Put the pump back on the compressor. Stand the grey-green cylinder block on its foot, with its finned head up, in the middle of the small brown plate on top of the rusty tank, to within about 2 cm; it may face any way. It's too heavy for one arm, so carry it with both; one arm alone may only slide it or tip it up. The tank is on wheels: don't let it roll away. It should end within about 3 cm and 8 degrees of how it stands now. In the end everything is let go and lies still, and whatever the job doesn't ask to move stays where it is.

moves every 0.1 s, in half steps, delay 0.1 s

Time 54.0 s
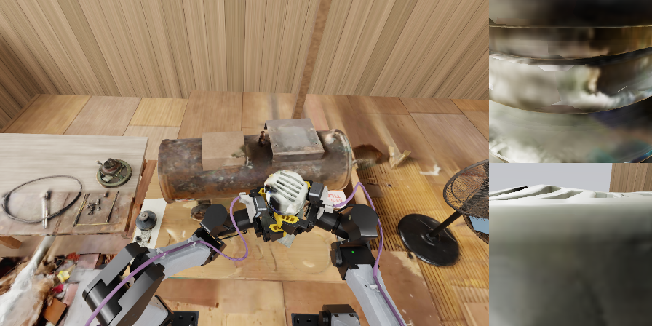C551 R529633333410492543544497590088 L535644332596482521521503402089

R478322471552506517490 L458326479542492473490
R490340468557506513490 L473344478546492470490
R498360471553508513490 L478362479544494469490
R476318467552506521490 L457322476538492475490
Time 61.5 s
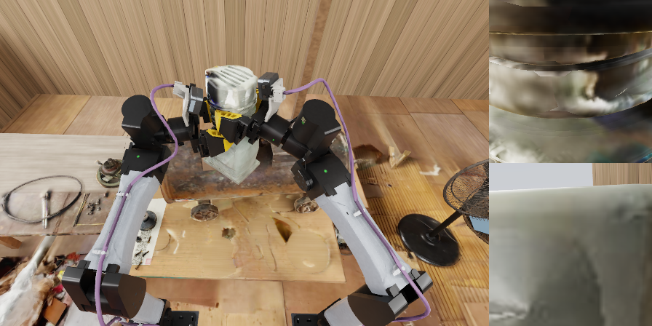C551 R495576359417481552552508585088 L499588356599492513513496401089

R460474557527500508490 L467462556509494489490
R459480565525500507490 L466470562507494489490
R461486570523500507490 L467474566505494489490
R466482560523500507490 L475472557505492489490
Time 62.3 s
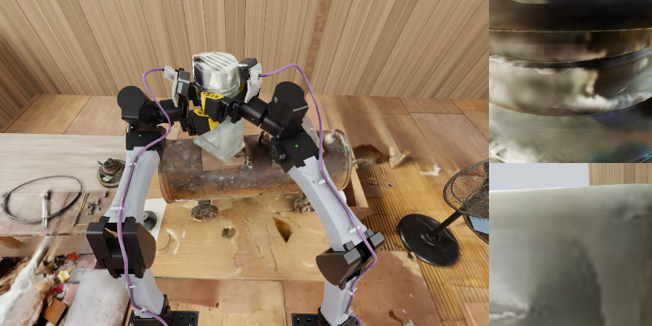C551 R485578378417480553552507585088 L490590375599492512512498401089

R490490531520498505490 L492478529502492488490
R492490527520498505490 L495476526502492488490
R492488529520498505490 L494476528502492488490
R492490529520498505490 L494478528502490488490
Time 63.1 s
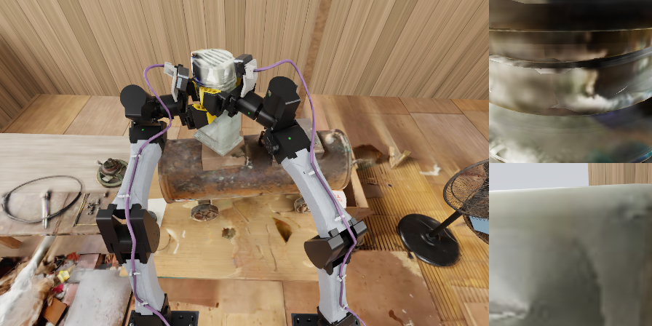C551 R484579385417480552552506585088 L488591382599492512512499401089

R495492522520498505490 L497478520502492488490
R496488518520498505490 L498476516502490488490
R496486512520498505490 L497474510502490488490
R499486510520498505490 L499472508502490488490
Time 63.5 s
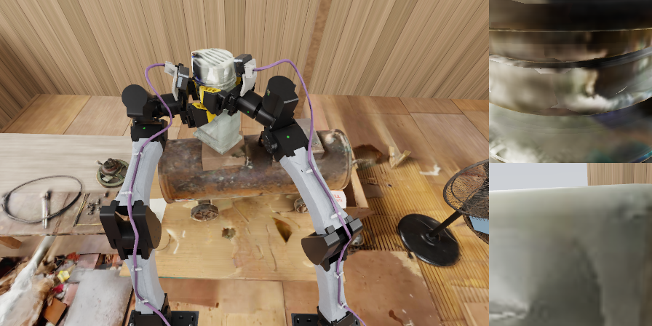C551 R483580387417480553552507585088 L488592384599492512512499401089

R499486508520498505490 L499472508502492488490
R499486508520498505490 L499472508502492488490
R499486510520498505490 L499472506502492488490
R499486508520498505490 L499472506502492488490
R499486508520498505490 L499472508502492488490
R499486508520498505490 L499472506502492488490
R499486508520498505490 L499472506502492488490
R499486508520498505490 L499472506502490488490
R499486508520498505490 L499472506502490488490
R499486508520498505490 L499472508502492488490
R501490506520500505490 L501476506502492488490
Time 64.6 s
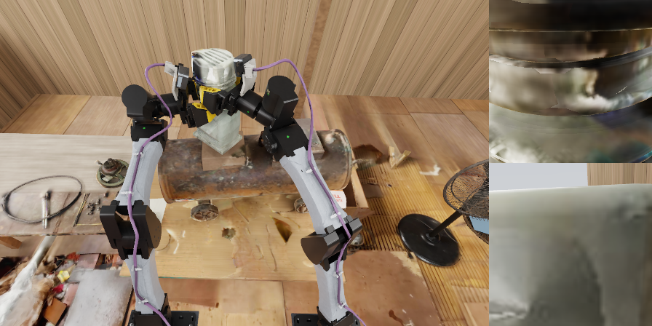C551 R483580387417480553552507585088 L488592384599492512512499401089

R505492505520500505490 L503480506502492488490
R510498499517500506490 L506486503501494490490
R515506496518502504490 L508492501499494490490
R521514491514504504490 L514500498496496487490
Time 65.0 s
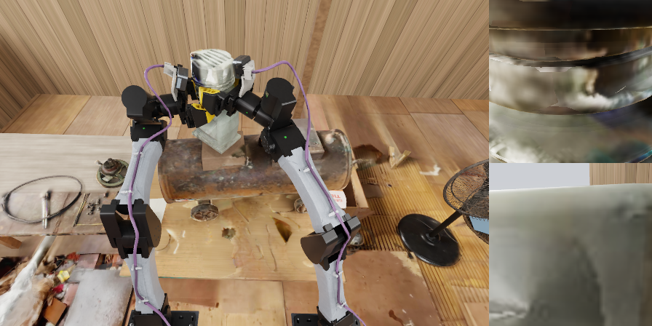C551 R482582388417477551552505586088 L487594386599492513513501401089

R526514485512504504490 L517502494496498487490
R529512479512504502490 L517498490496498487490
R527506475514502502490 L514492486496496487490
R525510477512502502490 L512496487494496487490
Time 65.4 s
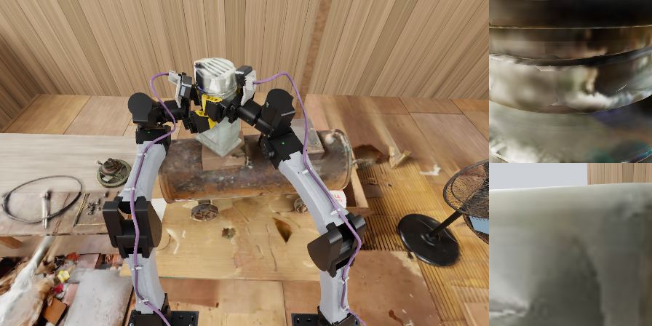C551 R484587388418475552553504585088 L488599386599492511511503401089

R520520484506502499490 L507506493490494487490
R514538498497500496490 L506516501483496490490
R511554509487500492490 L505524509477498491490
R505582521475502487490 L506548515466502498490
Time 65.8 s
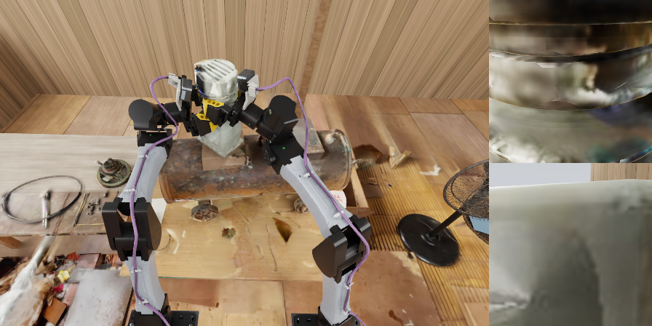C551 R485586385418470549552499585088 L489598384599490511512508401089

R500612528466500482490 L508570519458508501490
R497642538457500476490 L509594523449512506490
R497640538457500476490 L509592523449510506490
R495638540457500476490 L507592525451510506490
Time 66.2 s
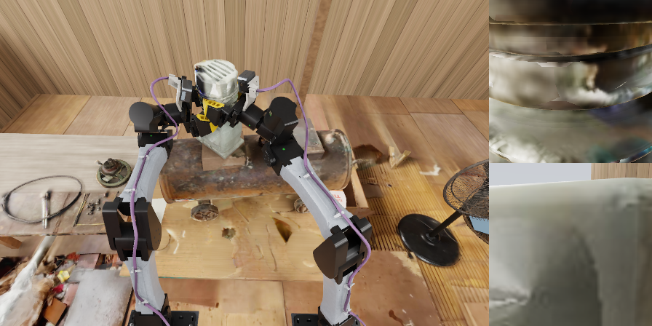C551 R485586384418470549552499585088 L489598383599489511511508401089

R495638540457500476490 L507592527451510506490
R495638540457500476490 L507592527451510506490
R495638540457500476490 L507590527451510506490
R495638540457500476490 L507592527451510506490
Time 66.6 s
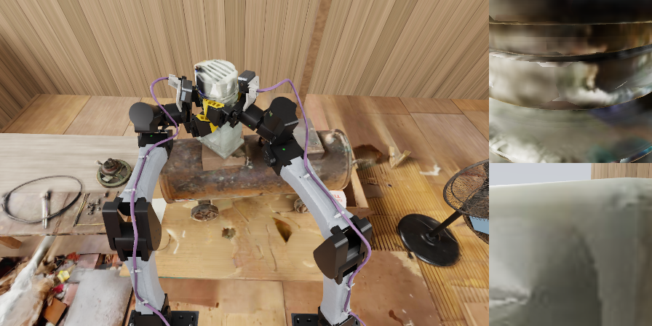C551 R485586384418470549552499585088 L489598383599489511511508401089

R495638540457500476490 L507590527451510506490
R495638540457500476490 L507590527451510506490
R495638540457500476490 L507590527451510506490
R495638540457500476490 L507590527451510506490
R495638540457500476490 L507590527451510506490
R495638540457500476490 L507590527451510506490
R495638540457500476490 L507590527451510506490
R500500500500500500490 L500500500500500500490
L500500500
hold
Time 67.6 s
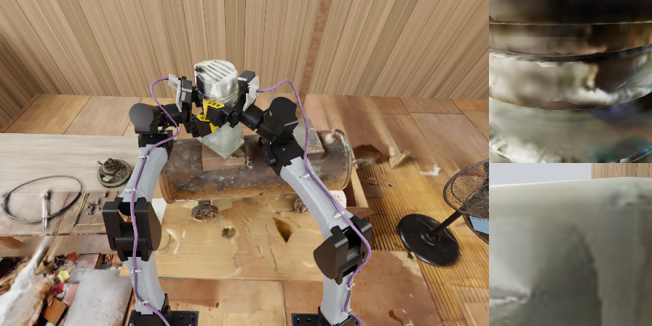C551 R485586384418470549552499585088 L489599383599489511511507401089

R501504504
R499522510493500495514 L501512504494502503514
R494540517487500492506 L501522504491504505505
R494540515487500492506 L501522504491504505505
R497542524487506494500 L503524506489504505500
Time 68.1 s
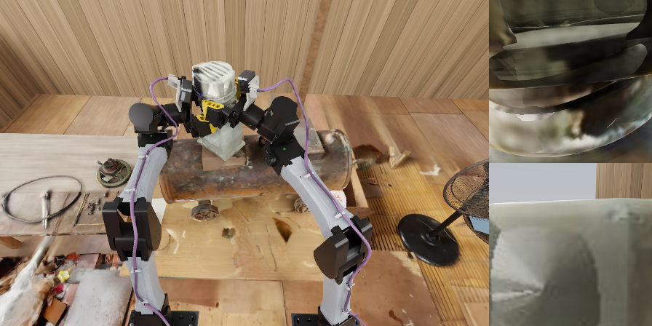C551 R484586383417470546549499587093 L489598383599489510511509401093

R500540528491510493500 L503526508486504502500
R500540530491512493500 L503526508486504502500
R493570537483510488500 L503550510479508507500
R488598543474510483500 L504574513472512513500
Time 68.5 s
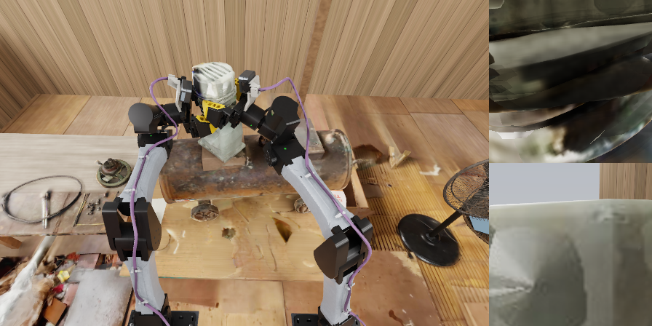C551 R485586383416470545547500588093 L489598383599490510511510401093

R486618549468510480500 L504592515466516516500
R481634554463508477500 L506606517461518517500
R483634552463508477500 L506604517461516517500
R483634552465510477500 L506602519462516515500
R481632552465510475500 L506596519464516516500
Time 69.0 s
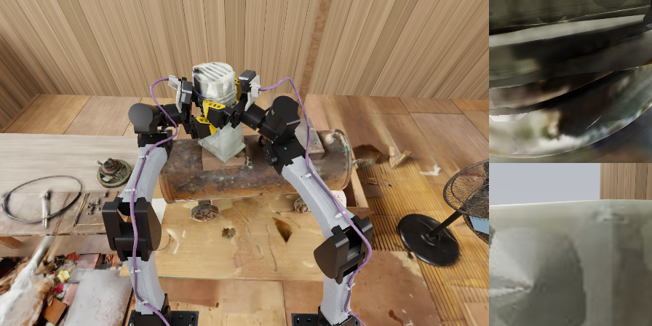C551 R485586383416470545547501588093 L489599382599491509510510401094

R481632552465510475500 L504590519464514514500
R481632552465510475500 L504590519464514514500
R481632552465510475500 L506590519464514514500
R481632552465510475500 L506590519464514514500
R481632552465510475500 L504590519464514514500
R481632552465510475500 L504588519464514514500
R479632552465510475500 L504588519464514514500
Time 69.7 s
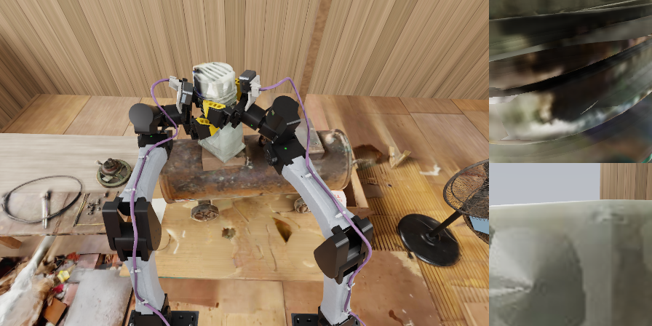C551 R485586383416470545547501588093 L489600382599492508509510401094

R481632552465510477500 L504588519464514512500
R479642552461508475500 L504586519464514512500
R479638552461508477500 L504586519464512512500
R479642552459508475500 L504586519464512512500
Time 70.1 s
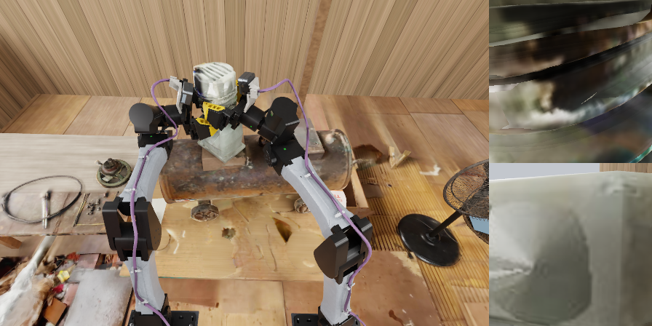C551 R484588383416472546547500588093 L489600382599492508509509401094

R479640552459508477500 L506584519464512512500
R479638552459508477500 L506584519464512512500
R479638552457506476500 L504584519464512512500
R480636550459506477500 L504584519466512512500
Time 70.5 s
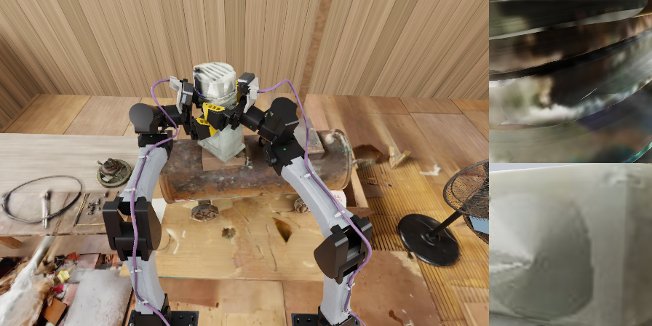C551 R484588384415472546547500588093 L489601382599492508509509401094

R480636550459508477500 L504584519464512512500
R482636550459508477500 L506582519464512512500
R482636550459506477500 L504582519464512512500
R480636550459506477500 L504580519464512512500
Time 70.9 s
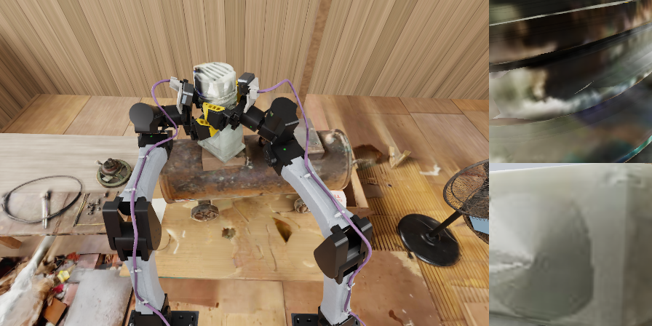C551 R484588384416472546548500588093 L489601382599493508508510401094

R480636550459506477500 L504578519464512510500
R480636550459506477500 L504578519464512510500
R480636550459506477500 L504578519463512509500
R480636550459506477500 L504578519463512509500
R480638550457506476500 L504580519463512509500
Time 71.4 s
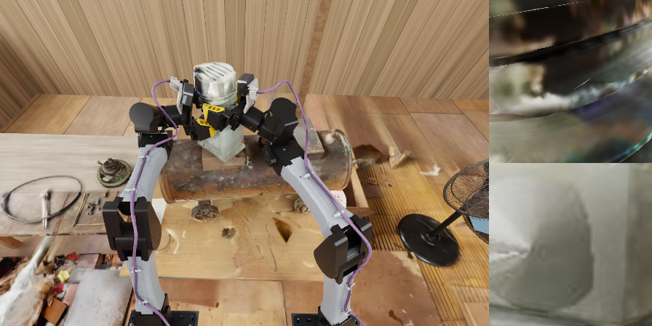C551 R484590384415474546547501588093 L489601382600494507508510401094

R482630548459506477500 L506578519463512509500
R482628546459506477500 L508574519464510510500
R482630546459506477500 L510570519463510507500
R482632546459504477500 L509568521463508505500
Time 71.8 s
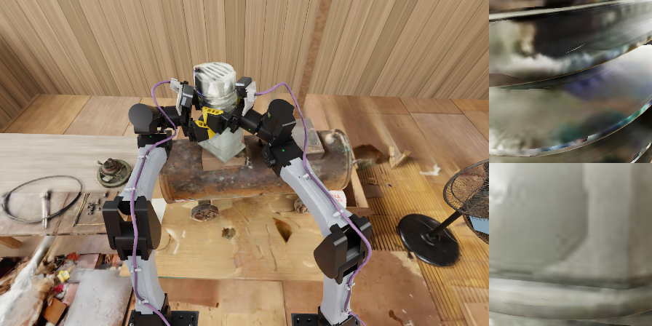C551 R483593385415476547547503588093 L488603382600496506506509401094

R482636548457504476500 L510566519463508505500
R482638548457504476500 L510566519465508506500
R482638548457504476500 L510566519465508506500
R482636548457504476500 L512566520463508505500
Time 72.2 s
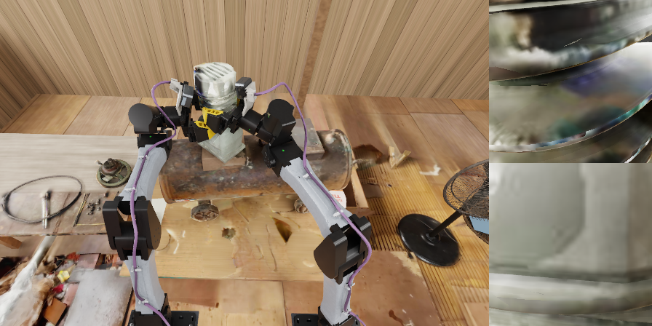C551 R483593385415477547547503588093 L488603382600496505506510401094

R482634546459504477500 L512566520463508505500
R482634546459504477500 L512566520463508505500
R482634546459504477500 L512564520463508505500
R482634546459504477500 L512564520463508505500
R482634548459504477500 L512566520463508505500
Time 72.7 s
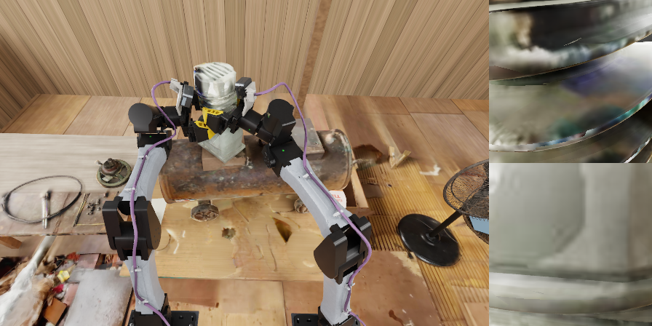C551 R483593385415477547547503588093 L488603382600497505506510401094

R482634546459504477500 L512564520463508505500
R482632544459504477500 L512564520463508503500
R482632544459504477500 L512564520465508504500
R482632544459504477500 L512564520465508504500
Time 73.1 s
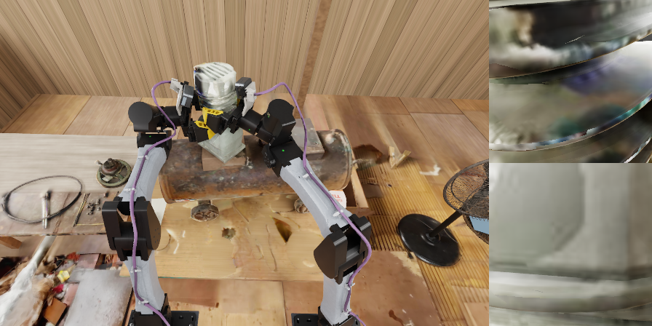C551 R483594385415477547547504588093 L488603382600497505505509401094

R482630544459504477500 L512564520465508504500
R482630544459504477500 L512564520465508504500
R482630544459504477500 L509564521465508504500
R482630544459504477500 L511564522463508503500
R482630544459504477500 L511564522463508503500
R482630544461504477500 L511564522463508503500
R482630544461504477500 L511564522465508504500
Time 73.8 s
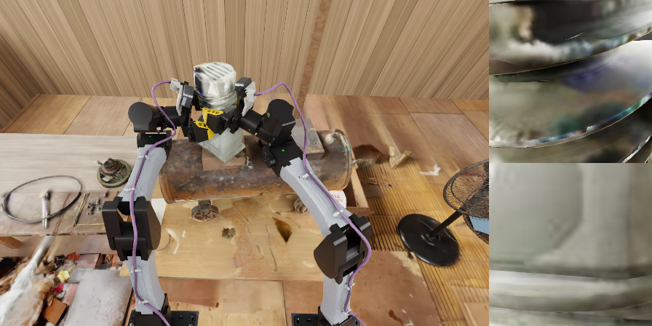C551 R483594385414477547547504588093 L488604382600497505505509401093

R482630544461506477500 L511562522465506504500
R484630544461506477500 L511562522465506504500
R482630544461506477500 L511562522465506504500
R484630544461506477500 L511562522465506504500
R484630544461506477500 L511562522465506504500
R482630544461506477500 L511562522465506504500
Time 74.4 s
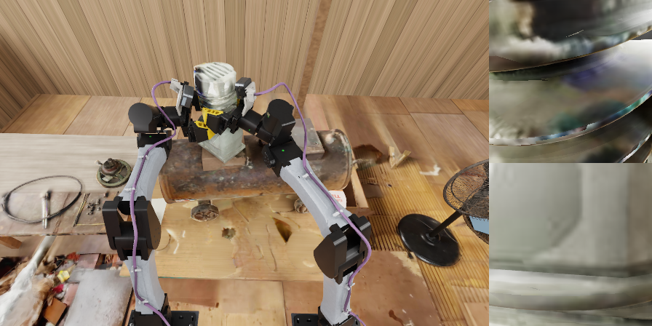C551 R483594385414477547547504588093 L488604382600497505505508400093

R484630544461506477500 L511562522465506504500
R484628544461506477500 L511562522465506504500
R500500500500500500500 L500500500500500500500
hold
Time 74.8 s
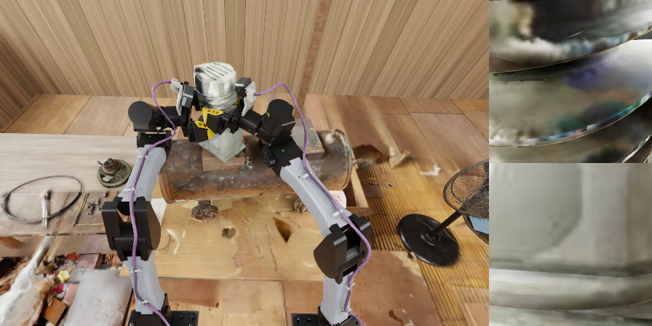C551 R483594385414477547547504588093 L488604382600498505505508400093

R500506502
R499508504
R499510504
R499510504494500497500
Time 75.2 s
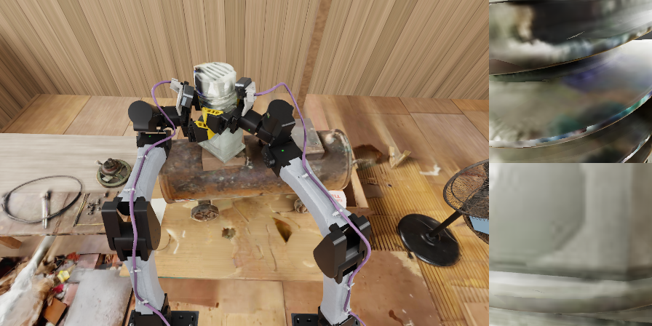C551 R483593385415476546547503588093 L488604382600498505505509401093

R506508499494500497500 L494502501496496499500
R513506496494500497500 L486500500496492499500
R525504491494502497500 L474500499496484499500
R536502486492502497500 L466498496496478499500
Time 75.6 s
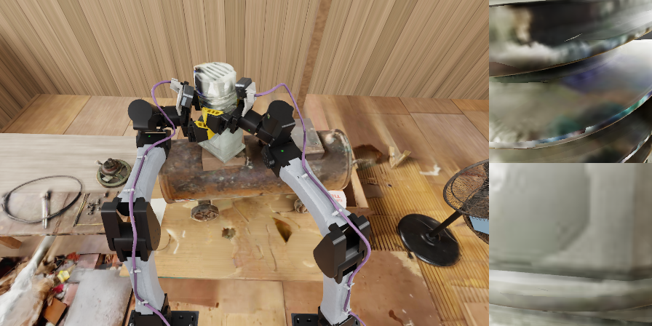C551 R483593385415475546547502588093 L488604382600498505505510401094

R554502475491502495500 L447498489494468499500
R569492464492500497500 L438500484490462499500
R578488460492502497500 L439514486480464495500
R574478459 L446532495474468495500
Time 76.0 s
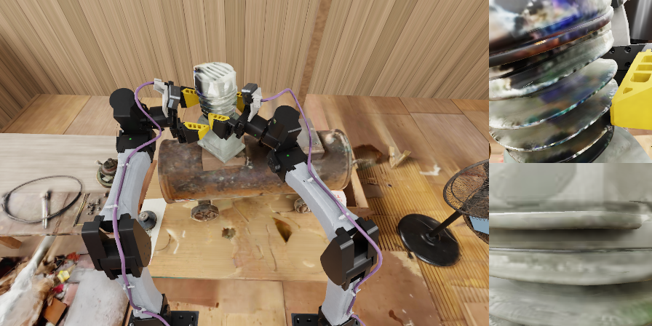C551 R488598383414479546546505589093 L480597377598497518518520404094

R570452455 L452554512469474494500
R560432455507502505500 L462570531463482493500
R558424453509502507500 L465572534461486493500
R552428452509502507500 L470566526463488493500
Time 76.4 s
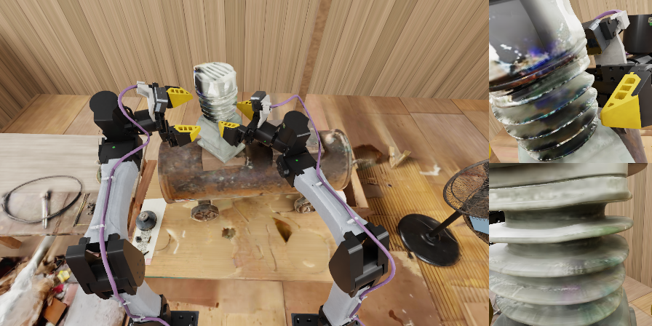C551 R494602382414483547547507588093 L475594373596496528529524407094

R551432450507500507500 L471560519465488493500
R549428452509500507500 L472554513467488492500
R544426453511500507500 L476552511469490492500
R542426453509500507500 L476552511471492492500
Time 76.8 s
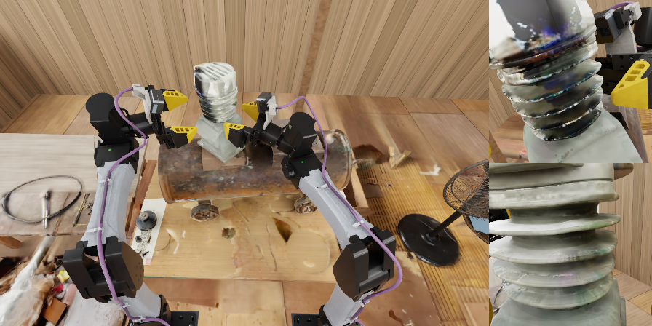C551 R497602380413484547547507588093 L472596373594496533533521408094

R543428451509500509500 L476552513471492492500
R545428451509502509500 L476552513471490492500
R540428455509502509500 L480548514473492492500
R534424456511502509500 L484546514473494492500
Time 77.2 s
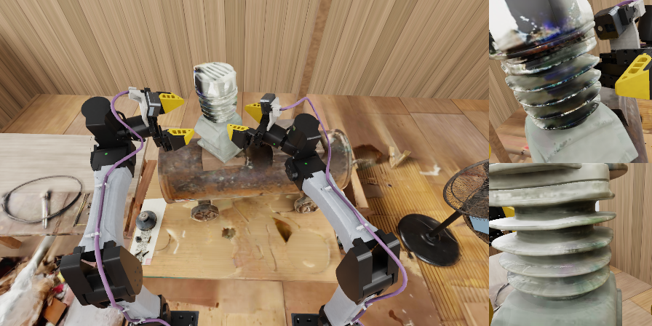C551 R499603379413484547547508588093 L470596371593496535535520409094

R529424459511500509500 L488548519471496492500
R529426459511500507500 L487552521471496492500
R529428459511500507500 L487554523471496492500
R529426461511502507500 L487554523471496492500
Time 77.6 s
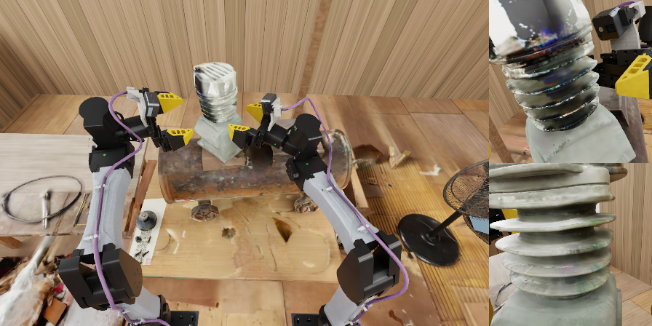C551 R500602379413484547547507588093 L470595371593496536536521409094

R531426462511502509500 L487554523471496492500
R531426462511502509500 L487554523471496492500
R531426462511502509500 L487552523471496492500
R529428461511502509500 L490546519472498494500
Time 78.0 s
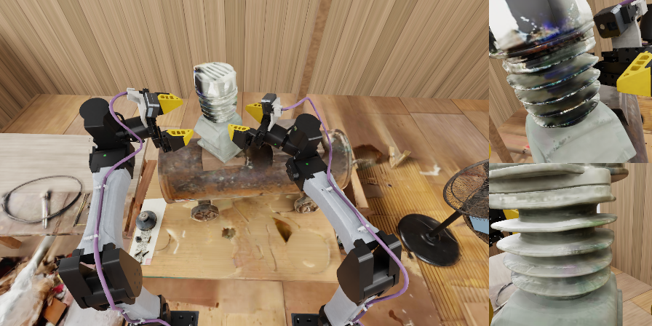C551 R500602379413484547546507588093 L469597371593496537537519409094

R531428462509502507500 L494532513478498495500
R527434463509502507500 L496526512482500496500
R522444469507502507500 L497522510486500496500
R517450474507500505500 L497520510488500496500
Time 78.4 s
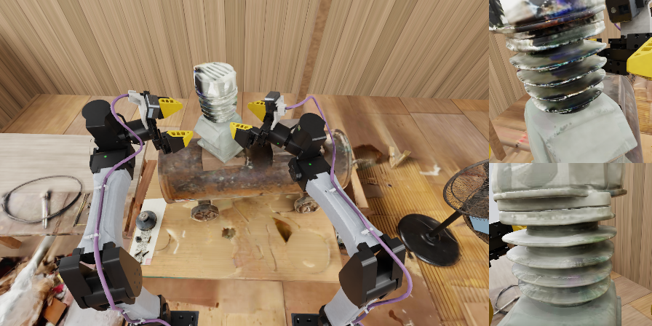C551 R501599377414482547547506588093 L468600372593497538538513408094

R517452474505500505500 L497520510488500496500
R517452474507500505500 L497520510488500496500
R517452474507502505500 L497520510488500496500
R519452474507502505500 L497520510488500496500
R519452474507502505500 L497520510488500496500
R519452474507502505500 L497518510490500497500
R519452474505502505500 L497514508492500499500
R519452474505502505500 L499510506
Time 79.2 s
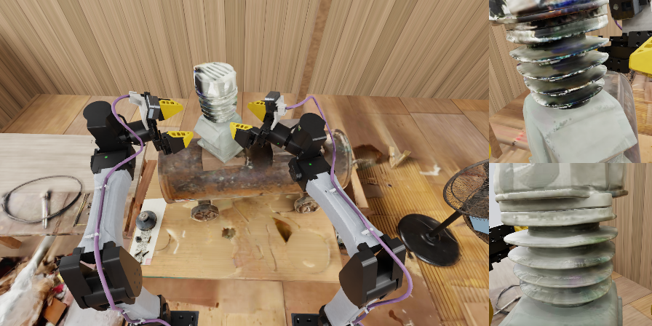C551 R501599377414482547547506588093 L468601373593497538538510408094

R517456476505502505500 L499508506
R512464481503500504500 L499506506
R512468485 L499506506
R512468485 L499504506
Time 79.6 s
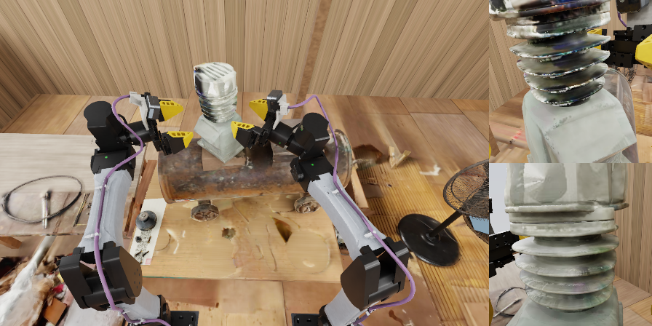C551 R502597376414480547547505588093 L468601373592498538538508408094

R512468485 L499504506
R510468485 L499504504
R510468485 L499504504
R510470485 L499504506
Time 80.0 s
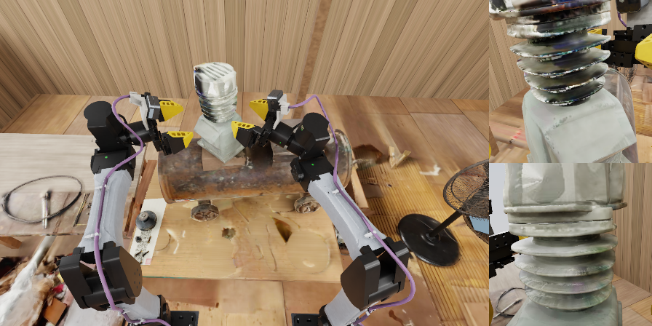C551 R502597376414480547547506588093 L468601373592498538538508408094

R510470485 L499504506
R510470485 L499504506
R508470485 L499504504
R508470483 L499504506
R508472485 L499504504
R505476489 L499502504
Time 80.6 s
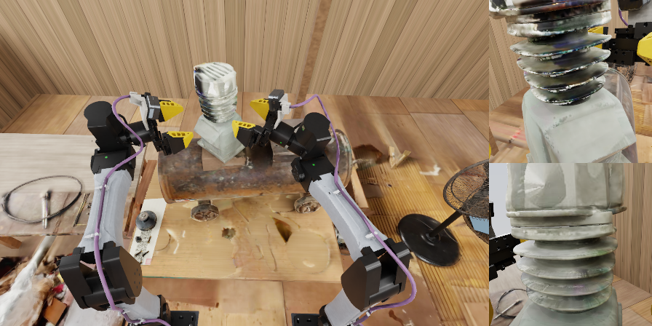C551 R503596375414480547547506588093 L468602373592498538538508408094

R505480491 L499502504
R505480493 L499502504
R505480493 L499502504
R505480493 L499502504
R505480493 L499502504
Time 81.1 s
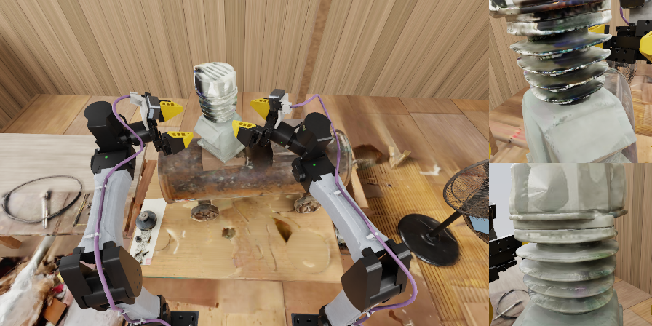C551 R503595375414480547547506588093 L468602373592498538538507408094

R505480493 L499500504
R505482493 L499500504
R503486492 L499500504
R501492494 L499498504
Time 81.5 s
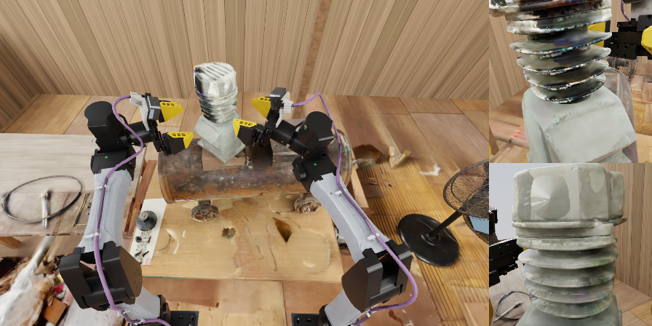C551 R503594374414479547547505588093 L468602373592498538538508408094

L499498504
L499498504
L499498504
L499498504
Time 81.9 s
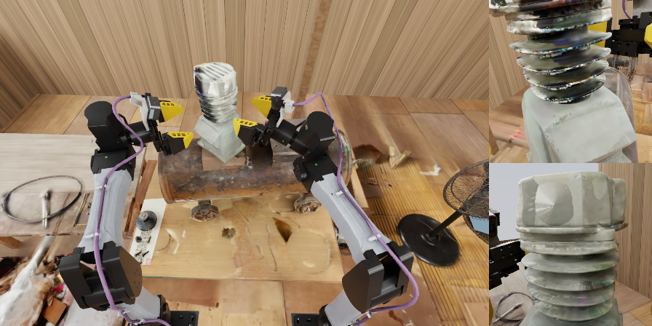C551 R503593374414478547547505588093 L468602373592498538538508408094

hold
hold
hold
hold
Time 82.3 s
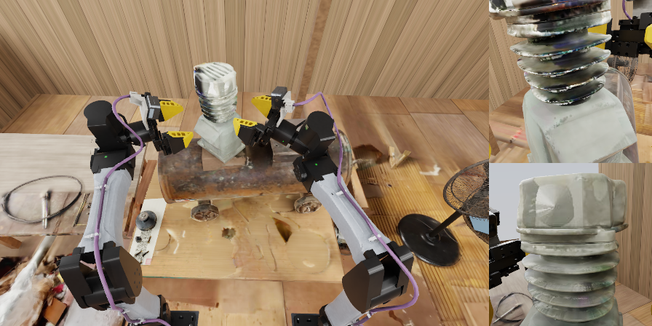C551 R504593374414478547547505588093 L468602373592498538538508408094

done
